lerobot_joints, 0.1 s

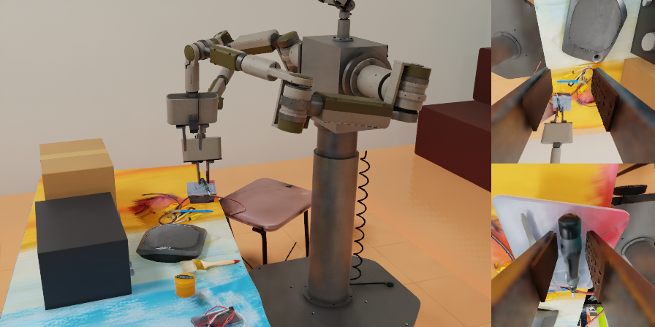R joints -27 28 -115 -106 -63 -31, 383 -348 60, 3 20 -98, -100 9 -1, 26. L joints -12 87 -68 -106 86 -146, 519 25 335, -2 -17 -98, 99 -16 1, 39. Camera 946 1677 894, -32 -88 -34, -94 34 0
{"right_j1.pos": -27.4, "right_j2.pos": 27.7, "right_j3.pos": -114.6, "right_j4.pos": -106.2, "right_j5.pos": -63.4, "right_j6.pos": -31.4, "right_grip.pos": 31, "left_j1.pos": -11.5, "left_j2.pos": 86.6, "left_j3.pos": -68.3, "left_j4.pos": -105.9, "left_j5.pos": 86.5, "left_j6.pos": -146.0, "left_grip.pos": 47}

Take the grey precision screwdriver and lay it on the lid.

{"right_j1.pos": -27.4, "right_j2.pos": 27.8, "right_j3.pos": -114.5, "right_j4.pos": -106.1, "right_j5.pos": -63.4, "right_j6.pos": -31.5, "right_grip.pos": 38, "left_j1.pos": -11.5, "left_j2.pos": 86.6, "left_j3.pos": -68.3, "left_j4.pos": -105.9, "left_j5.pos": 86.5, "left_j6.pos": -146.0, "left_grip.pos": 48}
